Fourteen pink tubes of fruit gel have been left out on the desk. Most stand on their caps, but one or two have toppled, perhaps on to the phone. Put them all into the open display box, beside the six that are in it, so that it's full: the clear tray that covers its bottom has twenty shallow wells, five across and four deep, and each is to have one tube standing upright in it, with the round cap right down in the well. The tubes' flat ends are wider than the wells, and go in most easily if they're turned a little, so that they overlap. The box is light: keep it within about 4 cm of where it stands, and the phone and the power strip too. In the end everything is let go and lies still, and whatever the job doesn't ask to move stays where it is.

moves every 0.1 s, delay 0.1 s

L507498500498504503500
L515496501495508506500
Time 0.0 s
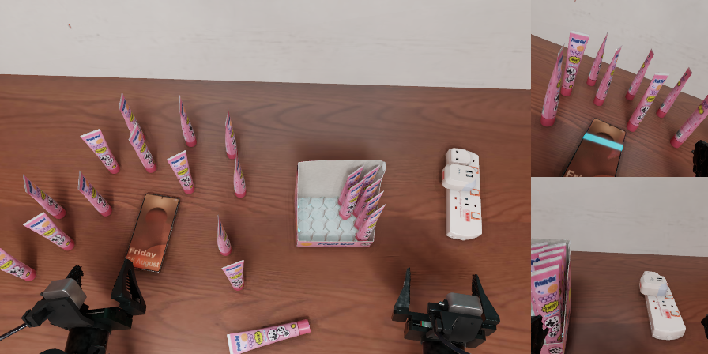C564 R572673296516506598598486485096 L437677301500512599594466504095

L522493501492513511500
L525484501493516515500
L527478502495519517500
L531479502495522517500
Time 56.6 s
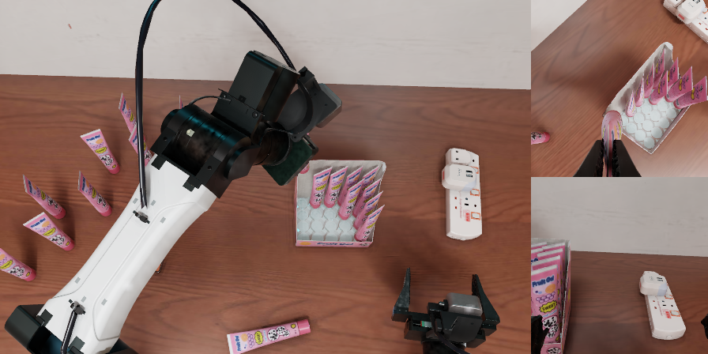C564 R572673296516507598598486485096 L516646339546577545563508423004

L502503500
L502502500
L502502500
L502502500
L502502500
L502502500
L502502500
L502502500
L502502500
L502502500
L502502500
L502502500
L502502500
L502502500
L502502499
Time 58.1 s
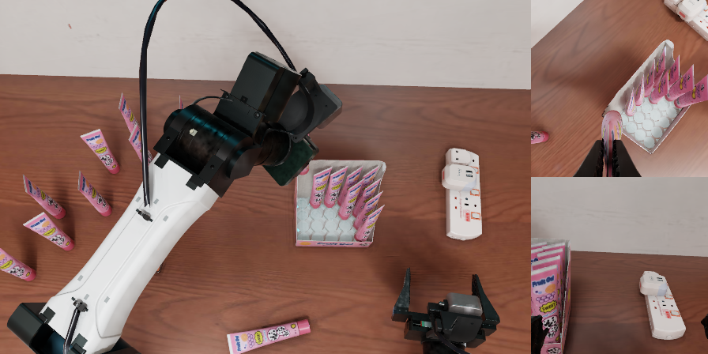C564 R572673296516507598598486485096 L516647339545577545563508423004

L501502499
L501501499
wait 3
L503500499
L505501499500502499497
L506501499
L506502499
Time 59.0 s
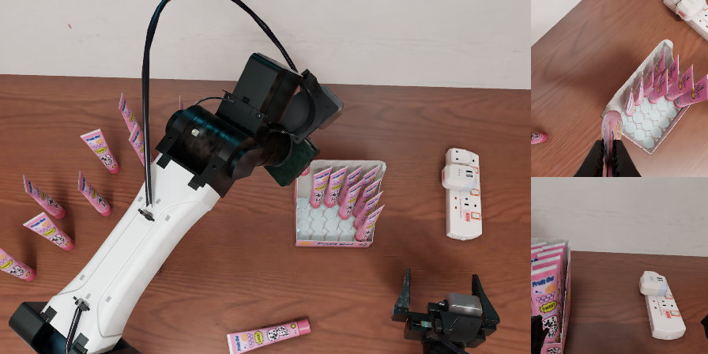C564 R572673296516507598598486485096 L517647339546577545563507423004

L506505499
L506507499499501501497
L504509500
L503509501498501501497
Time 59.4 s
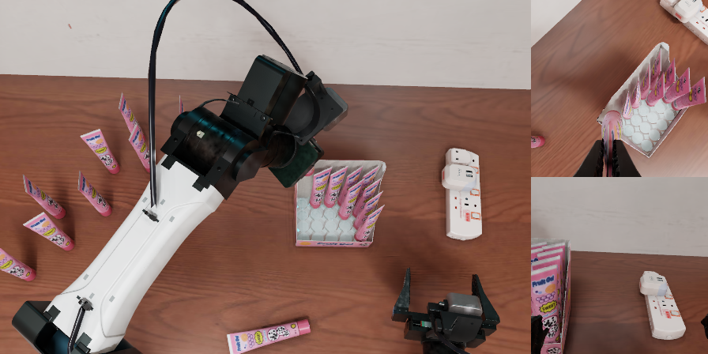C564 R572673296516507598598486485096 L519648339546577544562507422004

L501509502
L501509502498500501497
L501508501
L501509502498500501497
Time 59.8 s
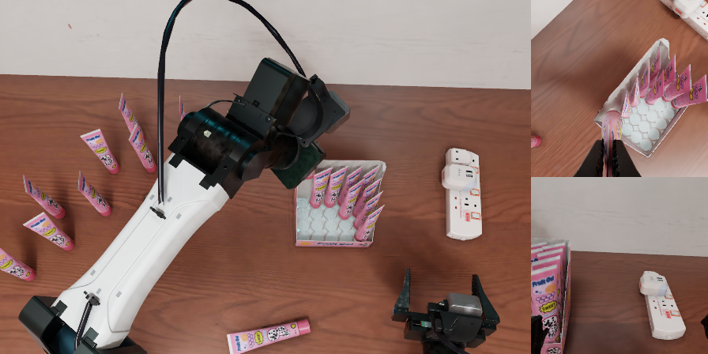C564 R572673296516507598598486485096 L519651339546578543562507422004

L501509502
L501510502498500502497
L501510502
L501510502498500502497
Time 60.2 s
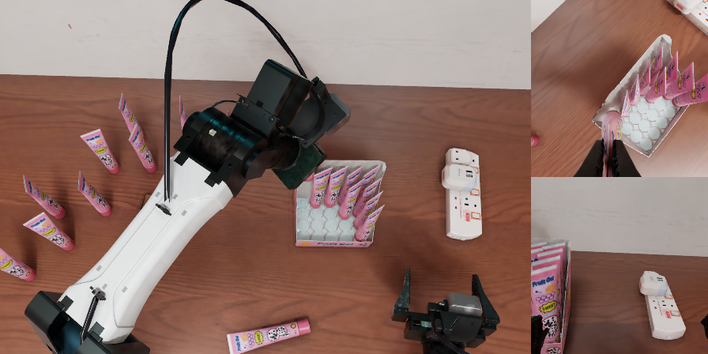C564 R572673296516507598598486485096 L520653340545579542562506422004

L501508501
L501508501498500501497
L501509501
L501510502498500502497
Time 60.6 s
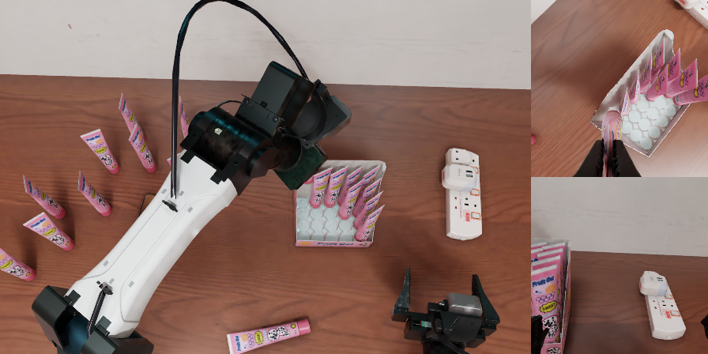C564 R572673296516507598598486485096 L520656340544580540562506422004

L501510502
L501510502498500502497
L501507502
L501507502
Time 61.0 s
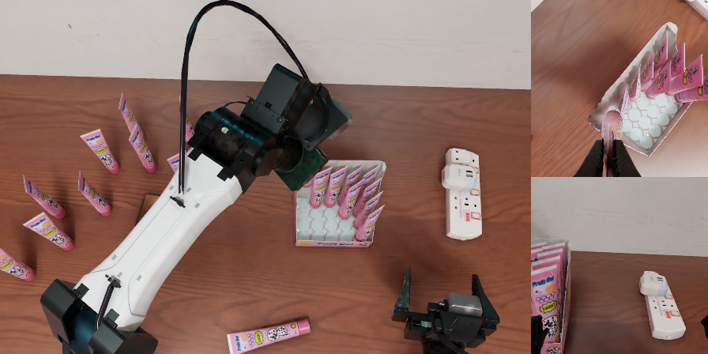C564 R572673296516507598598486485096 L520659341543582539562505421004

L501507502499500501497
L501507502
L501510502498500502497
L501511502
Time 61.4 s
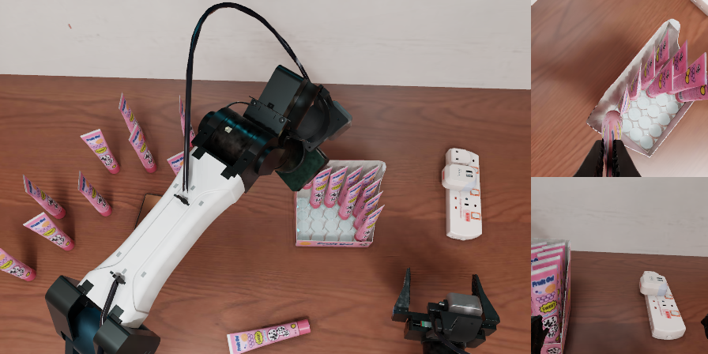C564 R572673296516507598598486485096 L521661341542582538562505421004

L501510502
L501508502498500501497
L501509502
L501509502498500502497
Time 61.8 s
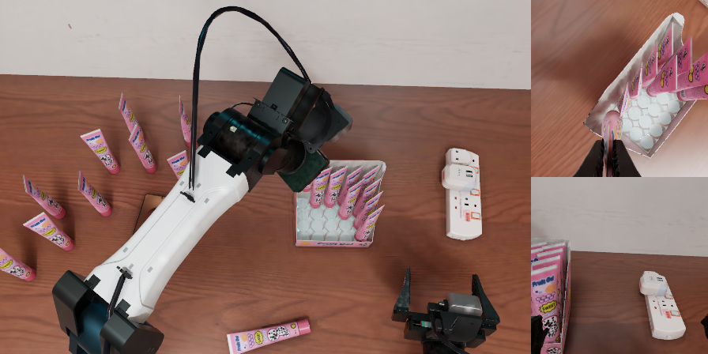C564 R572673296516507598598486485096 L521664342541584536562504421004

L501507502
L501506502499500501497
L501504502
L501505502499500501497
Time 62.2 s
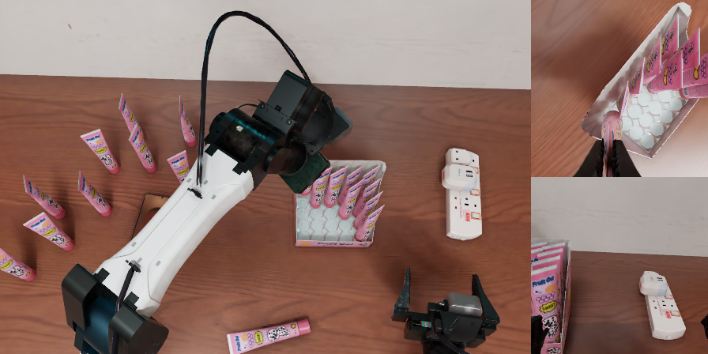C564 R572673296516507598598486485096 L521668342540585535562503421004

L501506503
L502507503499500501497
L501505503
L502505503499500501497
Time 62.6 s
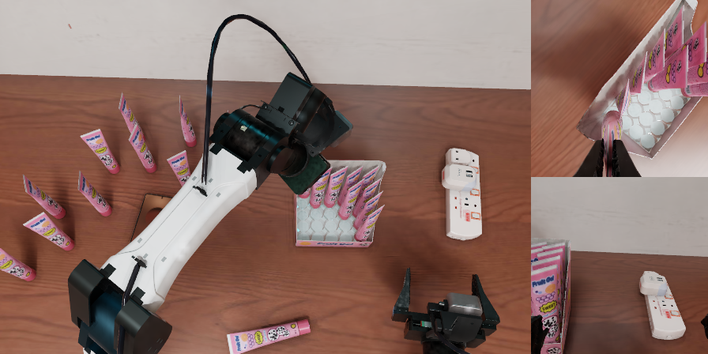C564 R572673296516507598598486485096 L522671343538586533561503421004

L502504503
L502505504
L502503504500500500497
L502501503
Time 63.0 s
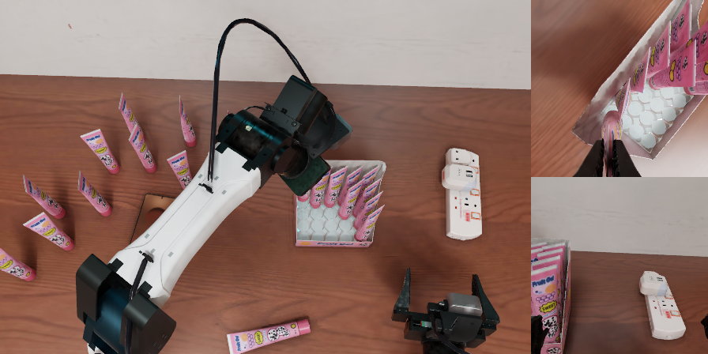C564 R572673296516507598598486485096 L522674343537587531561502421004

L502503504500500500497
L502505504
L502505504500500500497
L502505504500500501497
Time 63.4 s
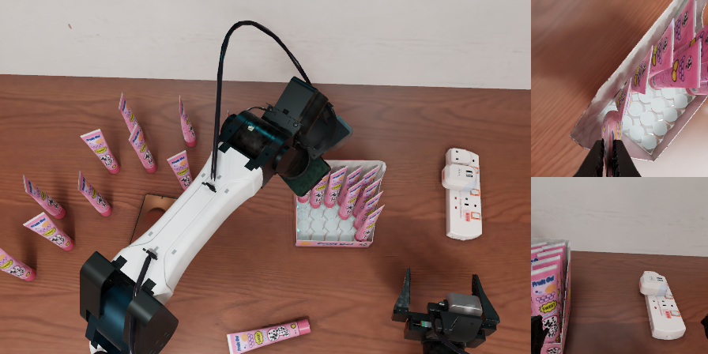C564 R572673296516507598598486485096 L522676344537588531561502421004

L502508503
L502507504499500501497
L502505504
L502504505
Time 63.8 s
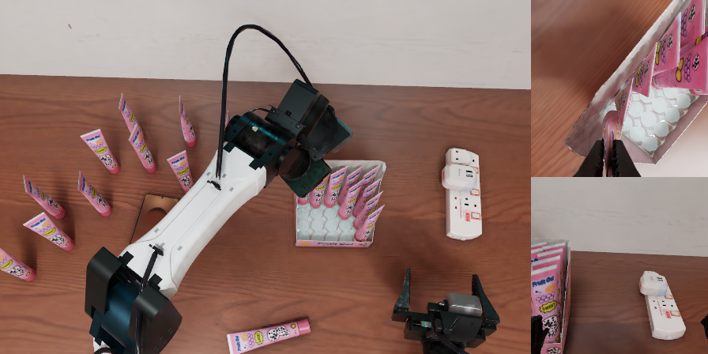C564 R572673296516507598598486485096 L523679344536589529561501421004

L502502505
L502502506501500500497
L501506504
L501507504
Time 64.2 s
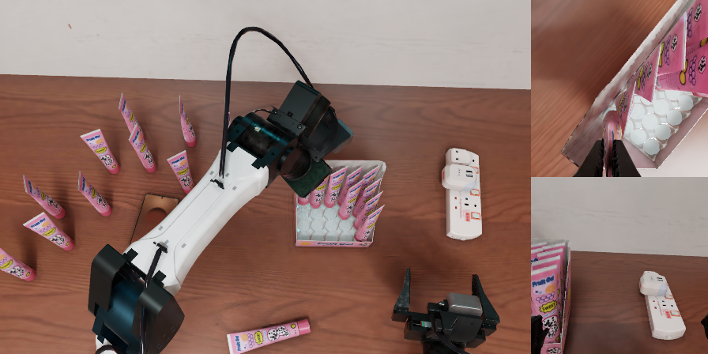C564 R572673296516507598598486485096 L523681345535589529561501421004

L501505504499500501497
L500507503
L501507503
L500504503
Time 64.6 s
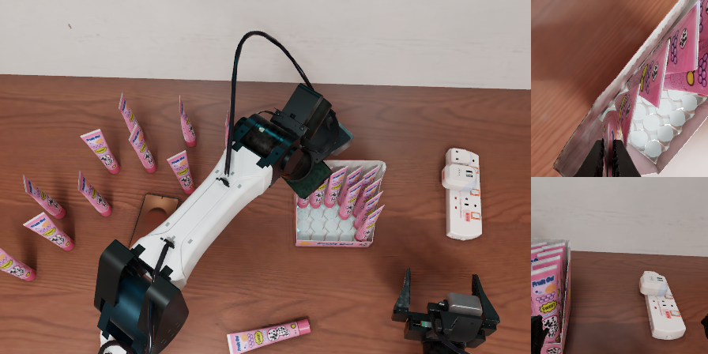C564 R572673296516507598598486485096 L523684345534590527561501421004

L500503503500500500497
L500506503
L500509502498500501497
L499511502
